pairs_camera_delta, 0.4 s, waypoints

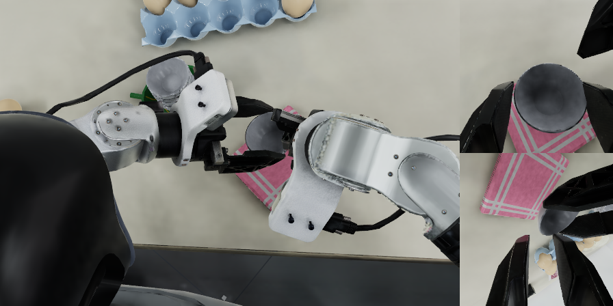R 75 -14 680, -16 -7 98, -92 -34 -17, 19. L 44 -22 716, 94 -4 33, 20 87 -44, 56. Camera 727, -24 -38 -89

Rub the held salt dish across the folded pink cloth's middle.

R: position x=-6 y=-2 z=+26 rotation rx=-0.1 ry=-0.2 rz=+0.0 grip=+1 | L: position x=+0 y=+0 z=+0 rotation rx=+0.0 ry=-0.2 rz=-0.1 grip=-11
